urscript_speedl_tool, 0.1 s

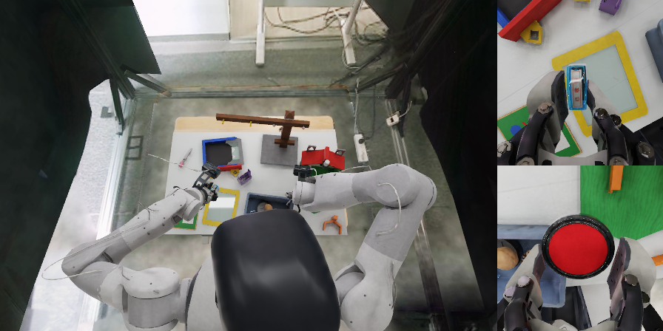R 199 1143 338, 4 97 26, 99 0 -16, 67. L -153 1115 365, 30 83 48, 85 0 -53, 19. Camera 1239, -1 92 39, 100 1 0

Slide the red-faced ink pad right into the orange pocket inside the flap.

speedl(in_tool([-0.050, 0.118, -0.003, -0.01, -0.02, 0.02]), a=5) # right
rq_move(202) # right
speedl(in_tool([0.104, 0.054, 0.051, -0.25, 0.03, 0.35]), a=5) # left
rq_move(254) # left
